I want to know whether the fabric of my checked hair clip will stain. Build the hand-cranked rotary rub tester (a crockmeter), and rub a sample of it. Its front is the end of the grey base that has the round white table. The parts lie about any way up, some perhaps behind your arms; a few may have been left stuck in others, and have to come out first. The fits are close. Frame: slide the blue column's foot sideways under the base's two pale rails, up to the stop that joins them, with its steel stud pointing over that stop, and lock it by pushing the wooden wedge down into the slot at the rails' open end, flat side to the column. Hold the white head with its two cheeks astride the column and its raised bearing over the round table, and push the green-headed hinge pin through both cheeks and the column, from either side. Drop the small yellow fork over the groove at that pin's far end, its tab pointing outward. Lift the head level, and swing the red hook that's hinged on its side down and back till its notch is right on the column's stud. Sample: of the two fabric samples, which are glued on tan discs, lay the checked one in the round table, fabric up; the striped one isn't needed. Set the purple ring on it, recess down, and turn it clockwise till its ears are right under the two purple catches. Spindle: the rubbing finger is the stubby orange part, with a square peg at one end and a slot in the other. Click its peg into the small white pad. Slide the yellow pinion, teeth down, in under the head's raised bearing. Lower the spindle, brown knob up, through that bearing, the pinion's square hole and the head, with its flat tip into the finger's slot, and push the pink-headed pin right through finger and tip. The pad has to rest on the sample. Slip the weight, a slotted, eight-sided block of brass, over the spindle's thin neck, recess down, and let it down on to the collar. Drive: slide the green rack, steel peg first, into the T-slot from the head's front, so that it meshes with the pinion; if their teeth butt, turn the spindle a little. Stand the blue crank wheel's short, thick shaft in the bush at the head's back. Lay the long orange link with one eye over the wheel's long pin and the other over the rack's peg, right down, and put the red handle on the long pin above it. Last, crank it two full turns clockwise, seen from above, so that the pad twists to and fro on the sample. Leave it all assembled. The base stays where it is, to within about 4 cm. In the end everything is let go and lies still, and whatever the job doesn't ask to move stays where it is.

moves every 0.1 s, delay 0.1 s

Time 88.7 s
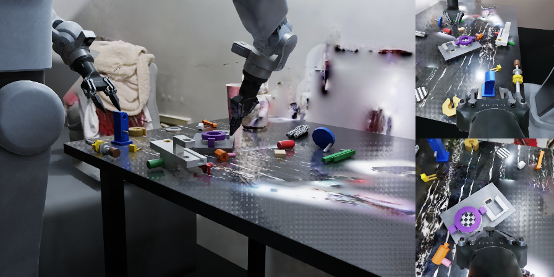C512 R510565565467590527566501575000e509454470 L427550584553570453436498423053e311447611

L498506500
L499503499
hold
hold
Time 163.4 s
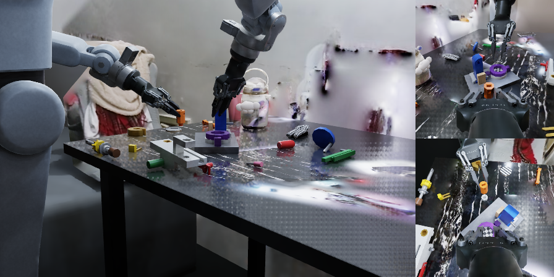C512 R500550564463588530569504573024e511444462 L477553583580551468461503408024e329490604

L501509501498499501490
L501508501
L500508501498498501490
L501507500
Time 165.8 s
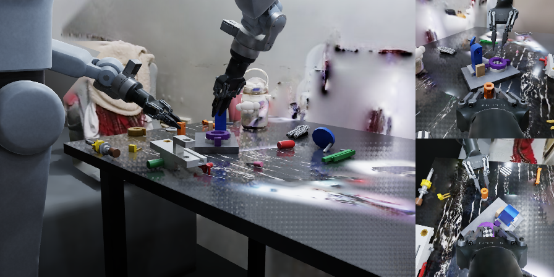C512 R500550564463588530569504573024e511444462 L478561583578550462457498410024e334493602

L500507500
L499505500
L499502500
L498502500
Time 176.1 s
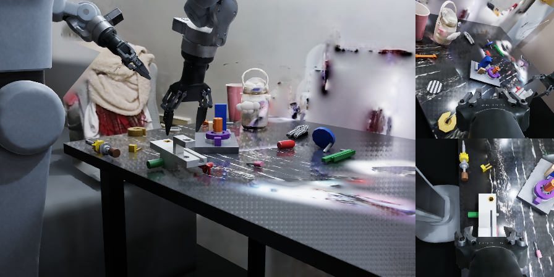C512 R479552509478594525582504557077e501445408 L452524597571558460497445416033e314455612

R499499502 L495495507498500501500
Re502491503 L496494507
Re503490504 L497495507499500501500
L499496504
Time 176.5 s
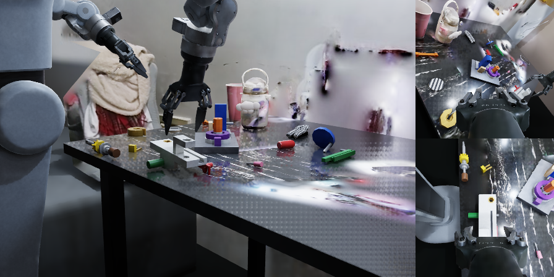C512 R479552509478594525582504557077e501444409 L450523599569559458498444418033e313453611

L501497504e501495502
L501499501e501495501
hold
hold
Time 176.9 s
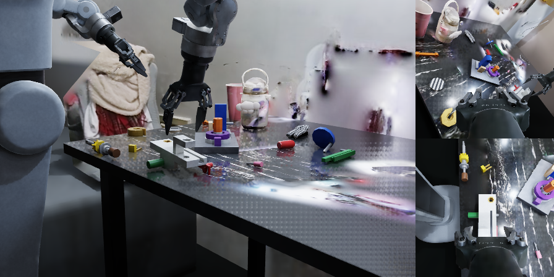C512 R479551510478594525582504558077e502442409 L450523599569559458498443418033e313452612

L501498501
L501498501
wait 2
R498509502
R496519504
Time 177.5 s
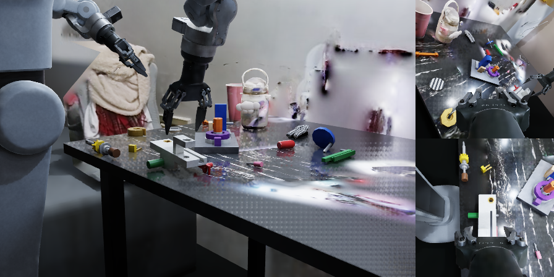C512 R479552510478594525582503558077e502443410 L450522599569559458498443418033e313452612

R494523503
R496520502
R497516502
R498514502e505497511
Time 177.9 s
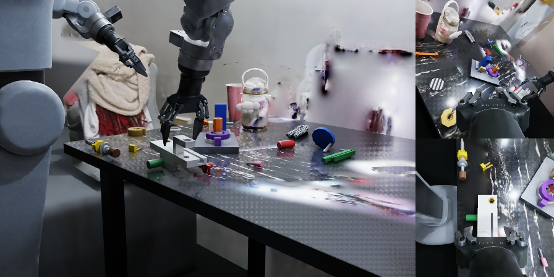C512 R477560512478594525581503558077e504445414 L450522600569559458498443418033e313452612

R498511501e505495511
R500509500
R500508501
R500505500
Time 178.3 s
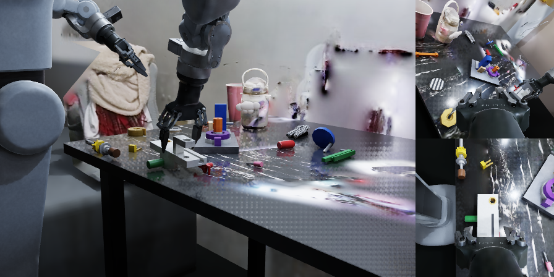C512 R477563513478594525581503558077e506445418 L450522600569559458498443418033e313452612

R499505500e503494507
R499507501e504493509
R501507501
R502504500500500499460
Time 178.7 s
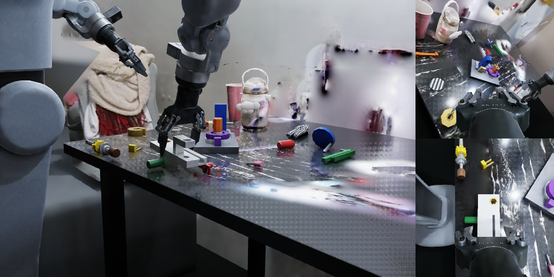C512 R476565514478594525581504558077e507444420 L450522600569559458498443418033e313452612

R501502499501500500460
R500501498500500500460
R500501498500500500460
R500501498500500500460
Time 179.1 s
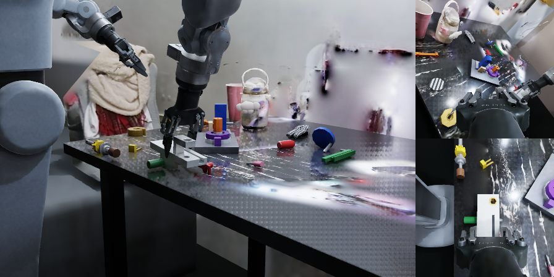C512 R476566514478594526581503558054e507444421 L450522600569559458498443418033e313452612

R501501498499500500460
hold
hold
hold
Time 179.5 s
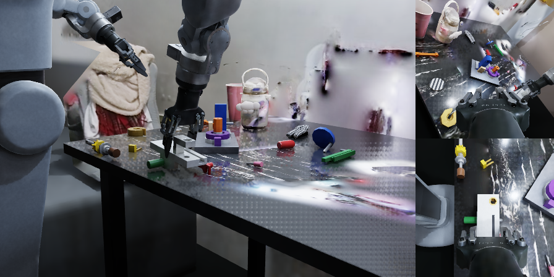C512 R476566514478594526581503558054e507444420 L450522600569559458498443418033e314453612

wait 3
R501488502500502500490 L511509494
R501474505501503499490 L521518488
R500473510503502499490 L518516486
R499480523504504500490 L514515490
R500485533505507500490e506493517 L516517490
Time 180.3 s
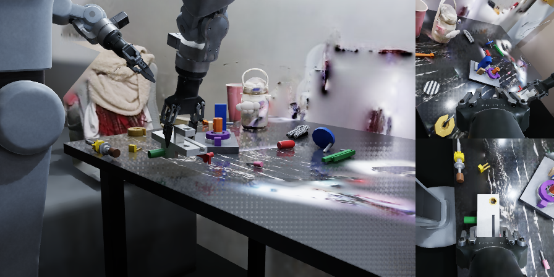C512 R477559515480594526584503554054e506442419 L457527596570558458498443418033e319459613

R501485541506508499490e508492523 L518518486
R503489526504504499490 L511512491e512503505
R502490526504505500490 L503506496e506494504
R503488534506508500490 L499503500
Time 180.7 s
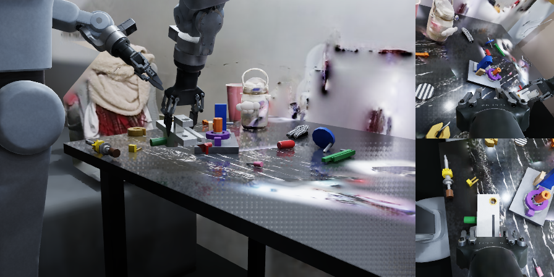C512 R477555526483593533589501545054e508440425 L463532593570558458498443418033e324463615

R501485541507508500490e506493524 L498503499
R500490527504505500490e505485522 L499502499
R503489527504504499490
R504488533505507500490 L499501499e502492503
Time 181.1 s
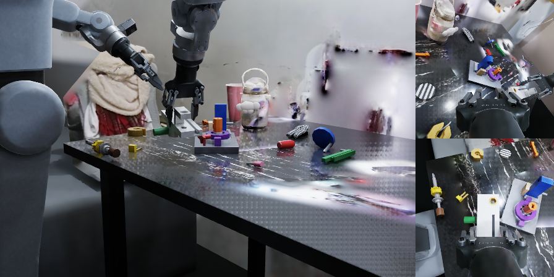C512 R478552538486591539593499536054e510439433 L463532593570559458498443418033e324462615

R502485540507508500490 L499501498e502491503
R500489527505505500490e503489520 L498502499
R500489527505505501490e503484523 L498503498
R504487533505507500490 L499502498
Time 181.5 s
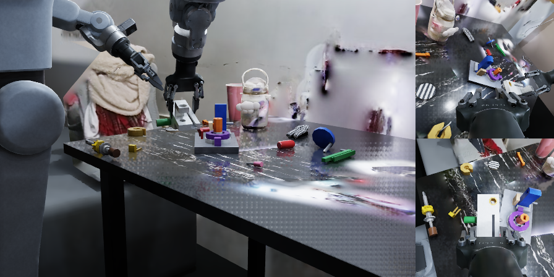C512 R478548549489588546597498526054e511439439 L463532593570559458498443418033e324460616

R504484540507508500490 L499501498
R501488528505505500490 L499501498
R501488528505505501490e500489521 L499501498e502493503
R502487534506507502490e500488525 L499502498e502492503
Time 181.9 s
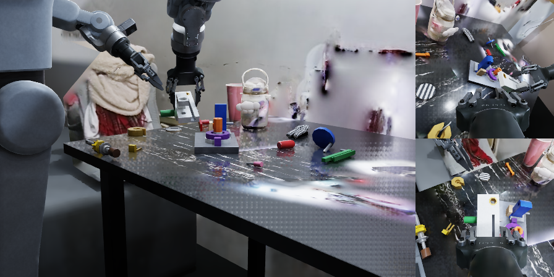C512 R479545561493585552599499515054e512438447 L463532593570558458498443418033e325459616

R504484539507507500490 L498502498
R503488527505505500490 L498502498
R500489523505504501490 L499501498
R501490523505505501490e499495514 L499501498
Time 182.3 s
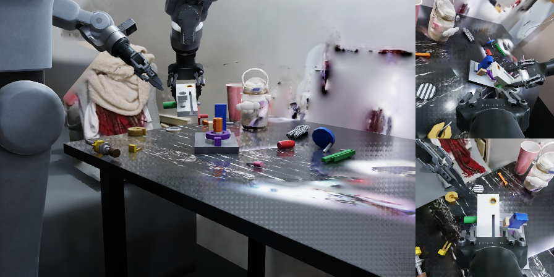C512 R480541572497582557600499506054e512436455 L463532593570559458498443418033e325458616

R501490523505504501490e499493515 L499501498
R502490518504503500490 L499502498
R503491515503503500490 L499502497e502493502
R501492514503502500490 L499502498e503492503
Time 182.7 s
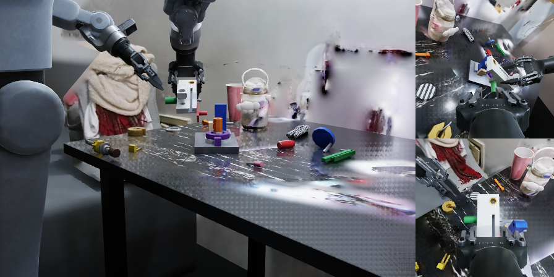C512 R481539577499580560600501502054e512435459 L463532593570559458498443418033e325457617

R500492513503502500490 L498501498
R501493512503502500490 L499501498
R500492512503501500490 L499501498
R500492512503502500490e499496506 L499502497
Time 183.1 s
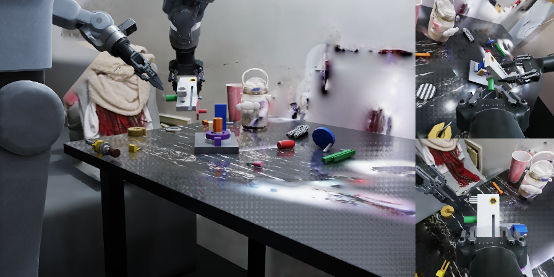C512 R481538581500579561600501499054e512436461 L463532593570559458498444417033e326455617

R500493510503501500490e499495505 L499502497
R501494506 L499502498
R502495504 L499502498
R502494505 L499502497
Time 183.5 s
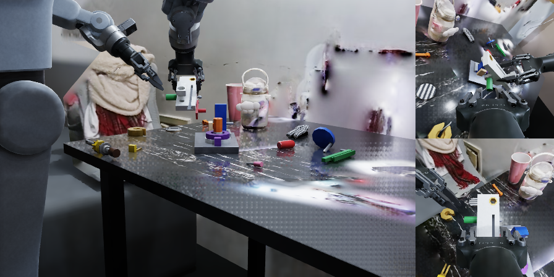C512 R481538582500578562600501498054e511435462 L463532593570559459498444417033e326455617

R502494505 L499502497
R502494505 L499501497
R501494504 L499501497
R501494504 L499502497
R500495503 L499502497
R500496503 L499502497
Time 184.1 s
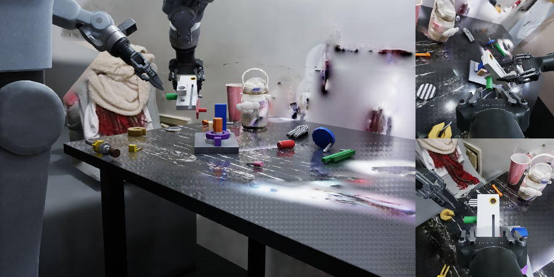C512 R481538583500578563600501498054e511435462 L463532593570559458498443418033e326455617

R500496503 L499502497
R500496503 L499502497
R500496503 L499501498
R500496503
R500496502
R500497501
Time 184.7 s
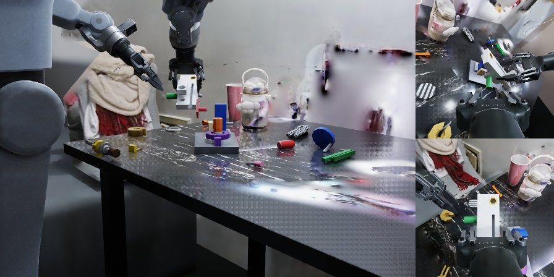C512 R481537583500578563600501498054e511435462 L462533593569559458498443418033e326456617

hold
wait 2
L505506495495501499500
L510510492492501498500
L509513496493500499500
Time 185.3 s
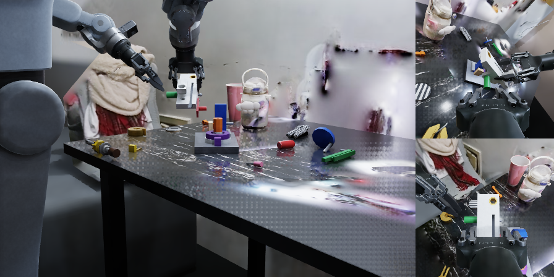C512 R481537583500577563600501498054e511435462 L464534590569555453496438421033e328457618

L508509499496499500500
L508507499
L507505498
L506505498
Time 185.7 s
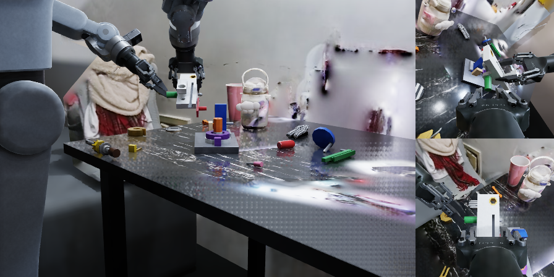C512 R481536583500577563600501498054e511435462 L467537589570553452496436424033e332460618

L505504499e507496503
L504504499e507495503
L505503500
L506503499
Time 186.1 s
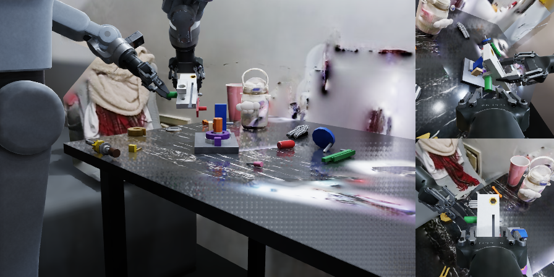C512 R481536583500577563600501498054e511435462 L469539587570553452496436424033e334460619

L504501501500500500467
L502501502500499500467
L501500503500499500479
L501500502500500500482
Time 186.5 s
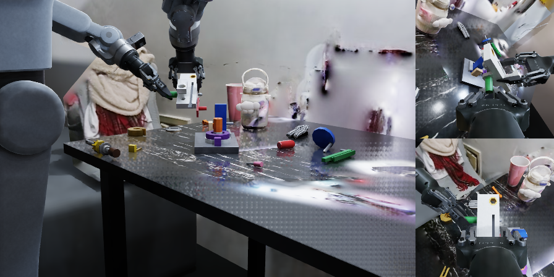C512 R481536583501577563600501498054e511435462 L470539587570553452496435424019e335460619

L500500502500500500482
L500500502501500500482
hold
hold
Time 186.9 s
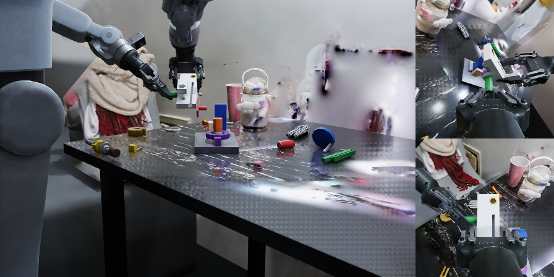C512 R481536583501577564600501498054e511435462 L470539587570553452496436424019e335460619

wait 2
L496500501
L492500501
L491500501
L491500501
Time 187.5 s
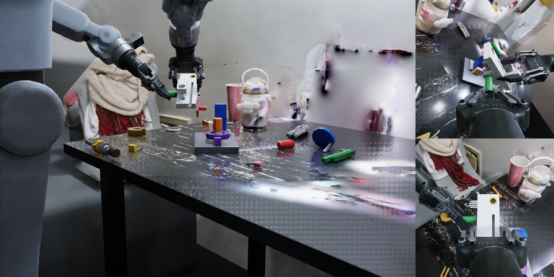C512 R481536583500577564600501498054e511435462 L467539587570553452496436423019e333459619

L490500501
L490500500
L490501500
L490501500
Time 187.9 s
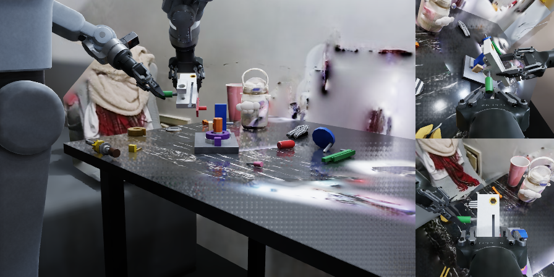C512 R481536583500577564600501498054e511435462 L464539587570553452496436423019e330458618

L490500500
L490500500
L490500500
L490500500
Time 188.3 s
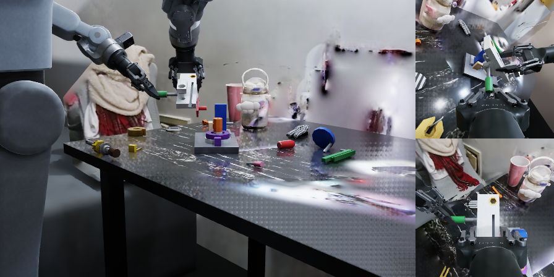C512 R481536583500577564600501498054e511435462 L460539587570553452496436423019e327456618

L490500500e495492500
L490500500e495492500
L491500500
L493500500
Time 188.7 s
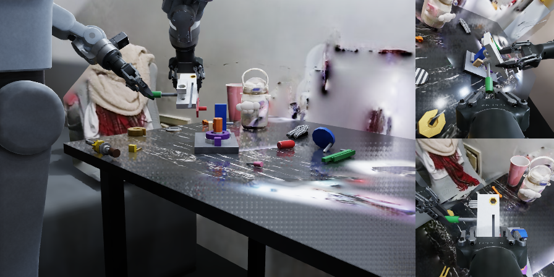C512 R481536583500577563600501498054e511435462 L455539588570553452496436423019e325454617

L494500500
L494500500
L493500500
L493499499
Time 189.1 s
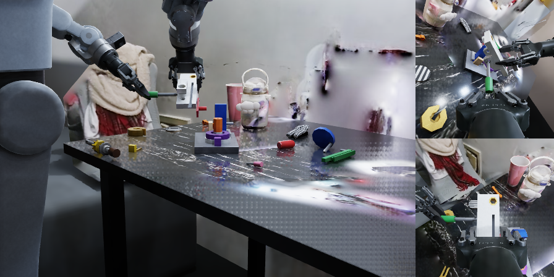C512 R481536583500577563600501498054e511435462 L453539588570554452496436423019e323453616

L496499498
L499499498
L500500498
hold
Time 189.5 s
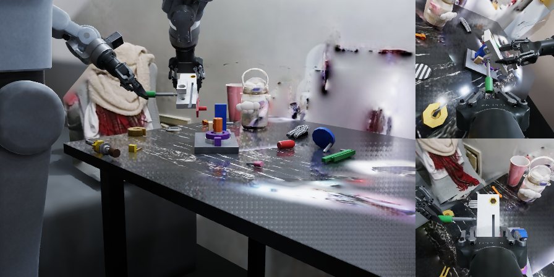C512 R481536583500577563600501498054e511433462 L452539588570553452496436423019e321452616

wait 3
R514496497493500500490 L497501498499498496490
R528491493486499501490 L494502497498496493490
R527487500491500499490 L492504497498497496490
R529486500491500498490e492468515 L501502496498496493490
R526491493486499500490e488462522 L509500495497494488490
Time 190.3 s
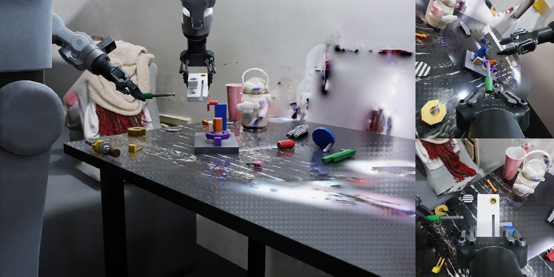C512 R488535579497587548600503500054e510426465 L451539587578544456493435424019e320452615

R529489499491500498490 L503505493497496493490
R526491499493500499490 L503505497498497494490
R520495494491499500490e488475519 L506501499499496492490
R523492497492500499490e483468524 L504505497498496494490
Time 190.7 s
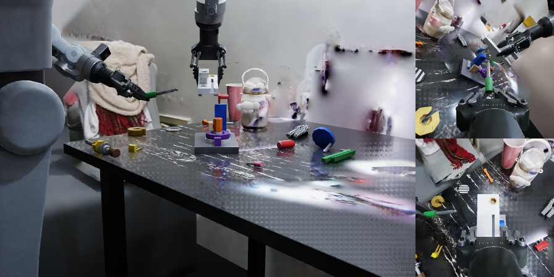C512 R497532578496593536600504501054e506417472 L453540585585533459489434425019e321455615

R522492498493500498490 L503503498498496495490
R515496498496501498490 L502502500499498497490
R509502499498501499490e488485515 L500502501
R505506498498500500490e486485518 L501500503
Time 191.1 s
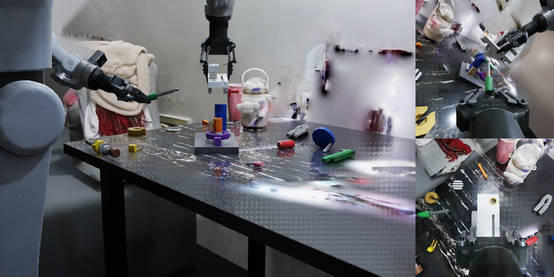C512 R502530577497595530600503500054e501409479 L454541584587528460488433426019e322457615

R508507498 L501500502
R508506499498500499490
R505507499e492495513
R505508499498500500490e490494515
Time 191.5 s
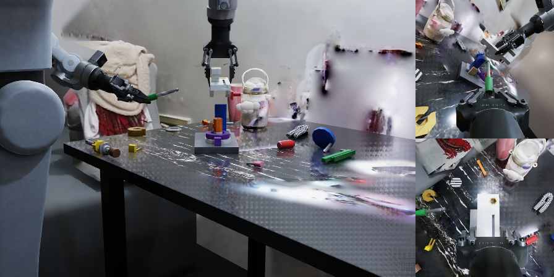C512 R503533577497596528600503501054e498406483 L454541584587528461488433426019e322457615

R506505498
R505501500
R502500500
hold
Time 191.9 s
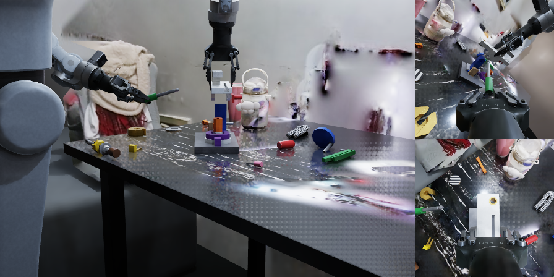C512 R505534576498596526600502501054e496406486 L454541584588528461489433426019e322457615

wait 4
R501503501
R501506501
R500508500
R500506500e495499508
R500503500e495497507
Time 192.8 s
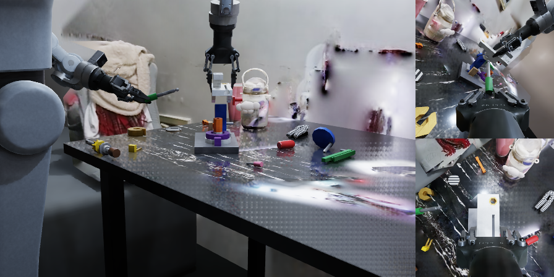C512 R505536577497596527600502501054e496406487 L454541584588528461489433426019e322457615

hold
hold
hold
R501501500499500499490
R501503500
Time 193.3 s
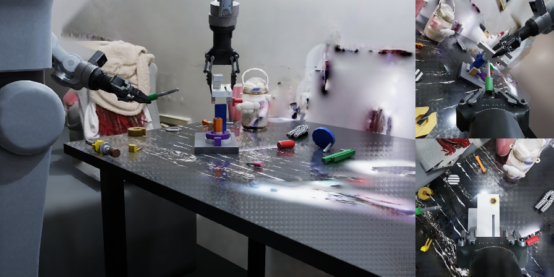C512 R505537577498596526600502501054e495406489 L454541584588528461489433426019e322457615

R500504500
R500506499
R500508499
R500500500
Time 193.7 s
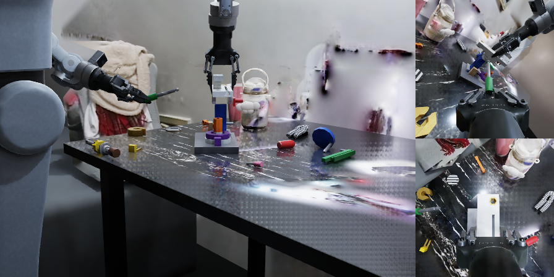C512 R505537578499596527600501501054e495406489 L454541584588528461489433426019e322457615

R500500500500500500490
hold
hold
R498500497
R497499496
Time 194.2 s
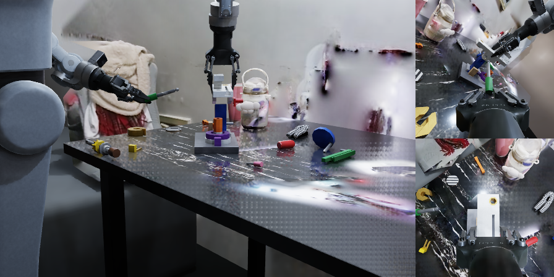C512 R505537578499596527600501501054e495406489 L454541584588528461489433426019e322457615

R497499497
hold
hold
hold
